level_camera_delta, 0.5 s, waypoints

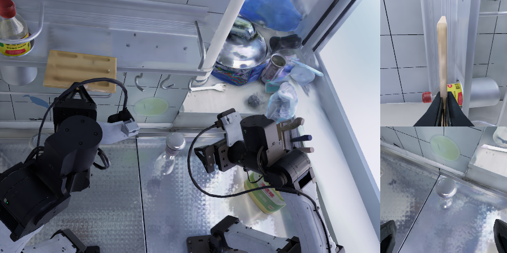R 272 761 460, -40 71 58, 82 0 57, 98. L -56 554 409, -10 12 99, 2 99 -12, 5. Camera 1120, 23 81 54, 96 -27 0

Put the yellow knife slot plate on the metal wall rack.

R500500500500500500501 L502527569496493501495
